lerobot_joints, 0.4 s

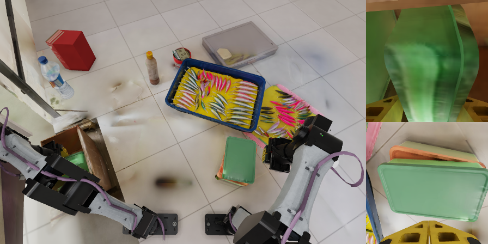R joints -36 76 72 -82 -15 65, 204 -246 198, 21 17 -96, -97 20 -17, 0. L joints 62 119 105 -84 11 -53, 198 460 129, 11 -21 -97, 90 44 1, 42. Camera -4 33 854, 46 0 -89, 1 -100 0
{"right_j1.pos": -36.0, "right_j2.pos": 76.1, "right_j3.pos": 72.1, "right_j4.pos": -82.1, "right_j5.pos": -14.9, "right_j6.pos": 64.8, "right_grip.pos": 0, "left_j1.pos": 62.5, "left_j2.pos": 118.8, "left_j3.pos": 104.9, "left_j4.pos": -84.0, "left_j5.pos": 11.0, "left_j6.pos": -52.6, "left_grip.pos": 44}

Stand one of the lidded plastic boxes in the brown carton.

{"right_j1.pos": -36.0, "right_j2.pos": 76.1, "right_j3.pos": 72.1, "right_j4.pos": -82.1, "right_j5.pos": -14.9, "right_j6.pos": 64.8, "right_grip.pos": 0, "left_j1.pos": 62.4, "left_j2.pos": 123.5, "left_j3.pos": 106.8, "left_j4.pos": -88.7, "left_j5.pos": 8.2, "left_j6.pos": -53.7, "left_grip.pos": 33}
